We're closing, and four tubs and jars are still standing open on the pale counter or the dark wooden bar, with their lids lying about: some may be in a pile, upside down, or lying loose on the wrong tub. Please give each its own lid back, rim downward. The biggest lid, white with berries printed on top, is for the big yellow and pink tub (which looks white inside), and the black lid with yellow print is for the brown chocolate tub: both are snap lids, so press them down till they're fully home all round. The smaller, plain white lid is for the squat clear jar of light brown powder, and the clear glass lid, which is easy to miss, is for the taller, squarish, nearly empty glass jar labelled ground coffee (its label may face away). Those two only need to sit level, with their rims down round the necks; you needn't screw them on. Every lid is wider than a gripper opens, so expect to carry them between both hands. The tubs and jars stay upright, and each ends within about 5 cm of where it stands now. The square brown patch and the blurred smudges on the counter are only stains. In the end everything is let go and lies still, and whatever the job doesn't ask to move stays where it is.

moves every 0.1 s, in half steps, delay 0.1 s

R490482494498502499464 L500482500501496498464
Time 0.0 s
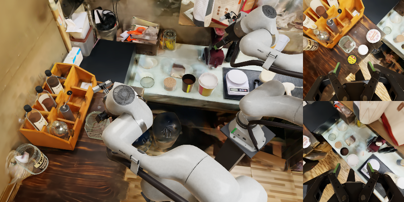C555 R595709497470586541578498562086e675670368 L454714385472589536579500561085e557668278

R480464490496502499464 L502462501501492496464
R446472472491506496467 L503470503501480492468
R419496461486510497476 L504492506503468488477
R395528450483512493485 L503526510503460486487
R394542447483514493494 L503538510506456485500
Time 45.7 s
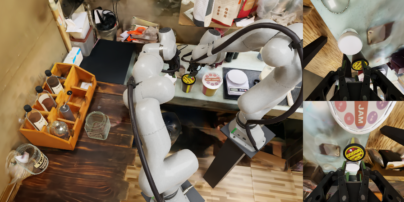C555 R558774500475597501501501400051e629643423 L536774501524597496555490583049e496681389

R441502509501486498500 L430504502515554506500
R442502510500484500500 L426504501515554506500e478494489
R442504510501484498500 L428506502515556506500e479494487
R440504511499484497500 L428504502517554507500
R439504512499484497500 L425504500517554507500
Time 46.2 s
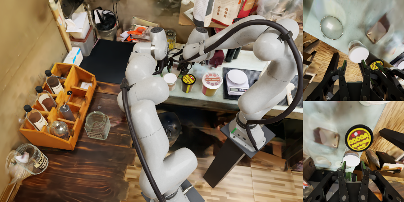C555 R542774502476597497515501401051e622646434 L519774502517599500589485543049e489681386

R437508518500480500500 L423510498517554507500
R435512524501474498500 L425514498515554506500
R431520537501466498500 L427522499515554506500
R428522545499462497500 L427528499516554504500
R426526550499460497500 L427534499517554505500
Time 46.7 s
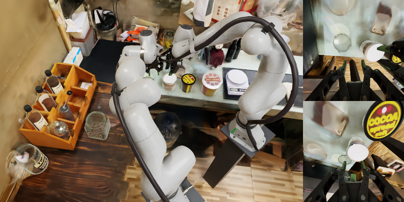C555 R524778509479597492541501409051e613653448 L500778501513599506599488492049e481682382

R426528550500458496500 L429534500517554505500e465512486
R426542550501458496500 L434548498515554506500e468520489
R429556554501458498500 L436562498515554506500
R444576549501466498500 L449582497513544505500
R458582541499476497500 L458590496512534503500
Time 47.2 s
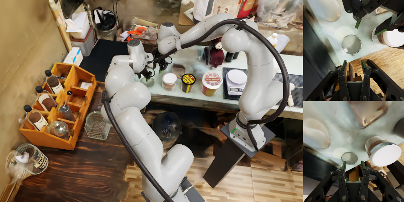C555 R506791522485598486571501430051e601670466 L484791501513598514584496446049e473687379

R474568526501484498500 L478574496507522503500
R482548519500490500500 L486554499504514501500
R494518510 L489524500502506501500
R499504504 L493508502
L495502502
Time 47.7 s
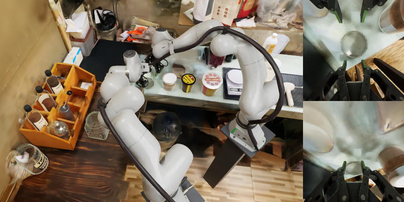C555 R502802526487598484577500436051e595682473 L481802500514598516577499437049e468694380

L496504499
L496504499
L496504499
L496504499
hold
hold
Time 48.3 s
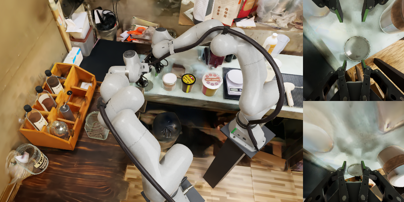C555 R503802526487598484577500436051e595682473 L480802500514598516577499437049e468693380

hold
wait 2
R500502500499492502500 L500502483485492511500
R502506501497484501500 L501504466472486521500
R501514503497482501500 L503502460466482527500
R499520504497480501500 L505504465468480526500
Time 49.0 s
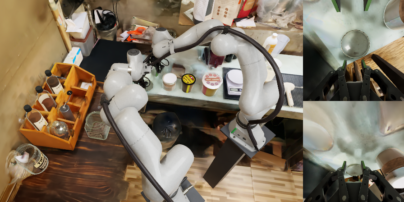C555 R503803526488598482582500443051e595683473 L481803494502600501582499443049e472692383

R496520500497488501500 L494524478481488514500
R497516501 L494528498494498504500
R497512501 L496526505
R498514499 L497520503
R496514500 L506510511503500499500
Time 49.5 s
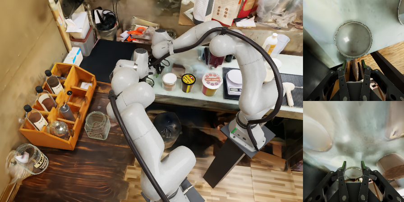C555 R503807526488597481585500448051e594686475 L481809491496600492585499447049e477694387

R496512500 L507506514505498498500
R494510498 L510504519511498494500
R494508498503502499500 L513502522517500490500
R494510498505502498500 L515500521520500487500
R495510496505500498500 L512502518523500485500
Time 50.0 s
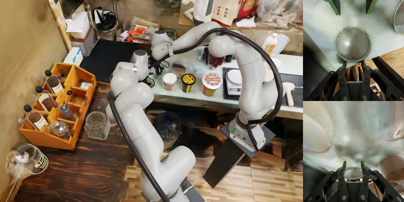C555 R502809525489598482585500447051e594687475 L484810496502600504585500448049e475695386

R496508494 L511500515520500487500
R497506497503500497500 L512502513517500490500
R500506500 L508504507509500495500e497500497
R498508499 L507506505
R499508502 L504510501
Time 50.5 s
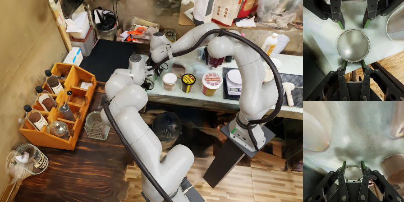C555 R502810524490598484585500448051e592687474 L485810499510598516585500448050e471695383

R499510502 L503514499
R497508501 L501512498
R497506501 L501512498
R497506501 L501512498
R497506501 L501512498
R497506501 L501512498
R497506501 L501512498
R497506501 L501512498
R500506500 L501512498
R500506500 L501512498
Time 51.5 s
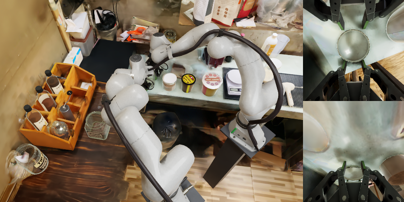C555 R502811524490598484585500448051e592688474 L486810500510598516585500448050e472695383

R500506500 L501512498
R500502500497502501500 L501508498
R500500500497502503500 L503502499496500500500
R499500497 L504502501
R498500495 L505502504
R495500491 L504504510
R494500489 L503504510
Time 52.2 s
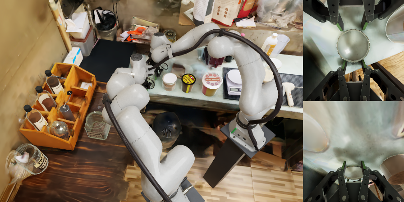C555 R501811523489598483585500447051e593688475 L486810500509599515585500447049e473695384

R494500487 L506504511
R493500484 L507504514
R493500484 L507504514
R493500484 L507504514
R493500484 L508504512
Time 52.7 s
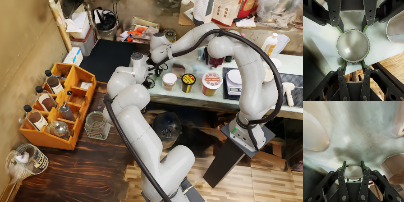C555 R501811523489598483585501447051e593687474 L486810500509599513585499447050e473695385

R493500484 L508504512
R493500484 L508504512
R493500484 L508504512
R493500484 L508504512
R493500484 L508504512
R493482484 L508484512
R491464484496498500500 L508466512
R492428482493498502500 L506428511
R491408479490500503500 L505404509500500500500
R488394476491500505500 L503388503
R486390471492498503500 L502386501
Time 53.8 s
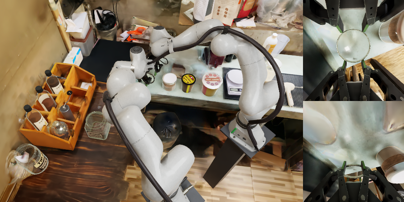C555 R500794524487597481585501447051e595680472 L485793501507599512585500448050e474687380

R479388461490498503500 L495384491
R475388454490498503500 L490384483506500496500e511432455
R464402434490500503500 L477398465506500496500e510428442
R454414420490500503500 L470410450
R446432403490498503500 L459428434
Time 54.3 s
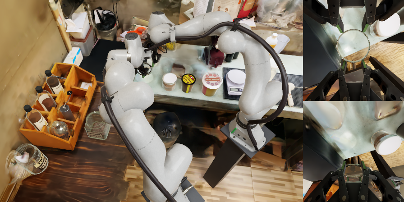C555 R493767515485596477585501447051e598671465 L479767492508599513585500447050e477671368

R441442399492498503500 L457436429503500499500
R441448395493500502500 L457444425
R441448395493500502500 L457442425
R441450395493498502500 L457444425503500499500
R441450395493498502500e476492463 L456444427
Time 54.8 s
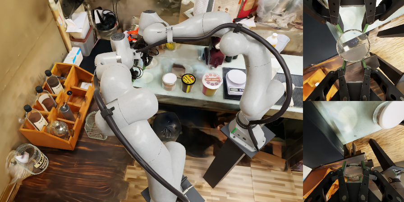C555 R478754493482595474585501447051e595667458 L464753470507599512585500448050e483656350

R441454393493500502500e476494463 L457448425501500498500e569452450
R442454391493500502500 L456450422e587454459
R443464387493498502500 L459456419502500501500
R443468387493498502500 L459464419501500503500
R443478383491498501500 L458470415
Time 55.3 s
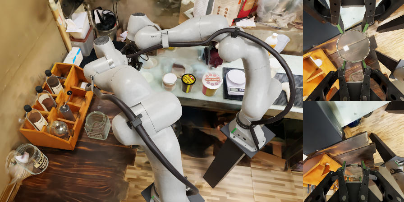C555 R464745469480594471585501447051e589667450 L449743446506599509585500447050e502646340

R443480383493498502500 L458474415500500500500
R445482384493500502500 L460476417e585500512
R444482385495500502500 L459478419500500500500
R442482385492500503500 L458480417
R443482383493498502500 L458480415501500503500
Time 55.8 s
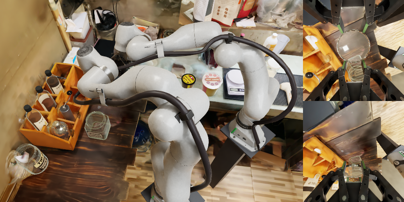C555 R450741442479592467585501447051e582671444 L435737420505600506585499448050e523645343

R444486385495498502500 L460484417501500503500
R444490385495500502500 L457490418499500502500
R447502395495500502500 L460502426e492496482
R449510405 L463512436500500500500e486494481
R462514427496498500500 L475518460
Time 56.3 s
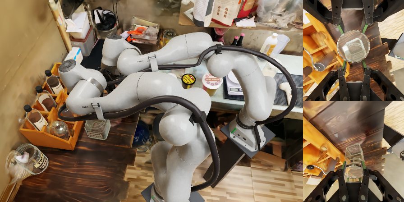C555 R437742418478591465585501447051e573679437 L423737395503600504585499448050e527645341

R471508443 L484516476
R487498469 L498506499
R495492481 L506502511
R499490487 L510500517
R497490486 L509500516
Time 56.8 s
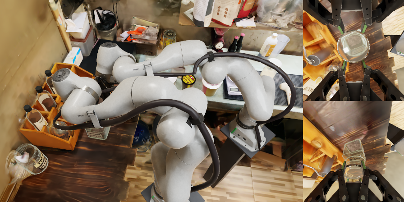C555 R433744413478591464585500447051e568685433 L420739390503600503585500448050e525644340

R498490484 L509500516
R498490484e502492490 L509500516
R498490484 L509500516
R498490484 L509500514
R498490484 L509500514
R498490484 L509500514
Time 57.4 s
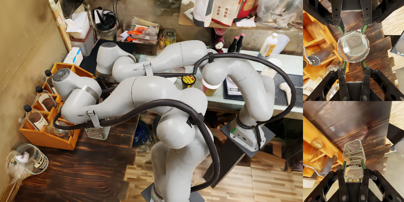C555 R433744413478591464585500447051e568684433 L420739390503600503585500448050e525644340

R498490484 L509500514
R505502483 L514516514
R511514483499500502500 L520530514504500500500
R508522484 L518538516
R502520484 L511532515
R497508481 L507516514
R495498481 L506506513
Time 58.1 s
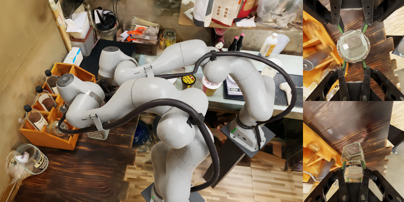C555 R435750412478591465585501447051e569682433 L421746390502600504585500448050e525644340

R492492477 L503500510
R491490473 L500500504
R489492472 L500500504
R492492476 L502500507
R493492480506500496500 L503508510511502494500
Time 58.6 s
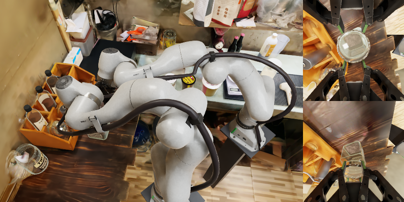C555 R434750410478591466585501447051e567685431 L420746388503600505585500448050e523644339

R495492481514500491500 L504516512520502488500
R495492481520500488500 L504520510526500484500
R494494483518500488500 L503518514523500485500
R495496485509500493500 L506510517514500493500
R495500485 L506504517505500498500
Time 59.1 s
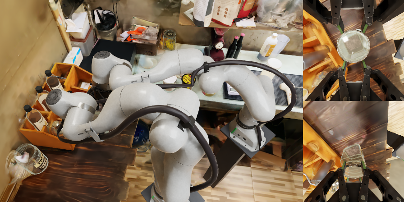C555 R434750410486597480585501447051e564691426 L420751387512597519585500448050e518643337

R497500486 L508498518
R499496487 L508500518
R500496485 L509500516
R500496485 L509500516
R500496485 L509500516
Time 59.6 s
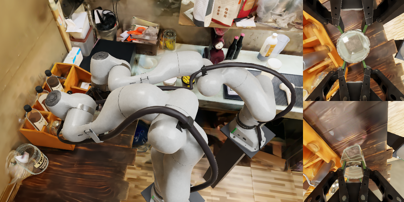C555 R433751410486597480585501447051e563693425 L419751387511598519585500447050e518643337

R500496485 L509500516
R500496485 L509500516
R500496485 L509500516
R506496496496498500529 L502500505503500499530
R512496507496498500529 L496500494503500499530
R513490511497500501527 L493494491503500499528
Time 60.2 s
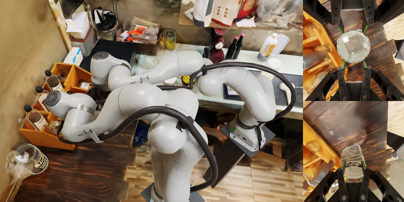C555 R434751410486597478585500447061e563692425 L419751387512597519585500447061e518643337

R511484511500500500519 L491488490501500498518
R508468497500498500510 L500468496501500498509
R508454497 L502452494
R519424497 L506424479
R530406495 L510408470
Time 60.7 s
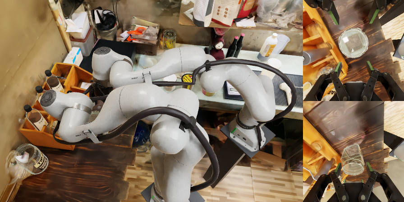C555 R436742411485597478585501448080e566686426 L418742384512597519585500448079e521643337

R540404490 L513404451
R546414492 L514412443
R539440494 L512436453
R533454494 L510452465
R517480496 L505478487e506500490
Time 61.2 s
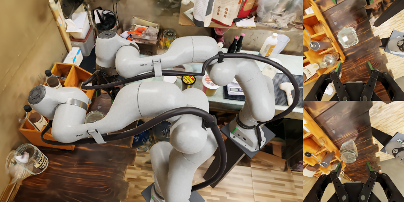C555 R445722410486597478585501448080e573676426 L421723372512597520585500448079e530644338

R507494498 L504490495e502498490
L503498503
hold
R501496498
hold
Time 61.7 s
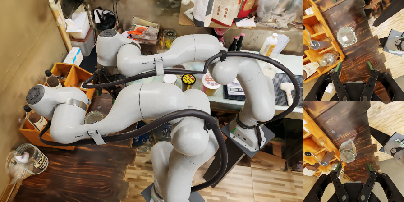C555 R446722409486597478585501448080e574674426 L421722371512597520585500448079e530644337

hold
hold
hold
hold
hold
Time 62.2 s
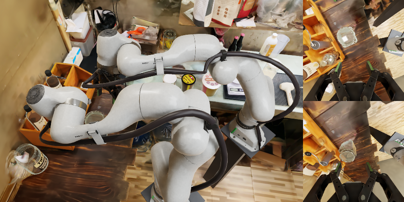C555 R446721409486597478585501448080e574674426 L421722371512597520585500448079e530644337

hold
hold
hold
hold
hold
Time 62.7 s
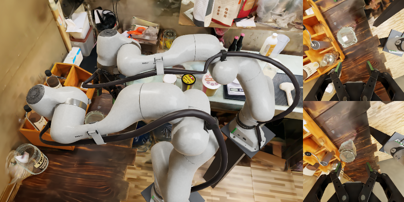C555 R446721409486597478585501448080e574674426 L421722371512597520585500448079e530644337

hold
hold
hold
hold
hold
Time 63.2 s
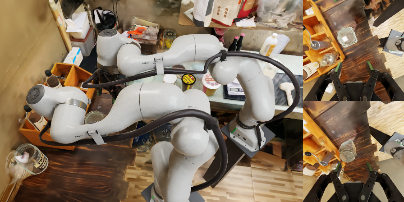C555 R446721409486597478585501448080e574674426 L421722371512597520585500448079e530644337

done
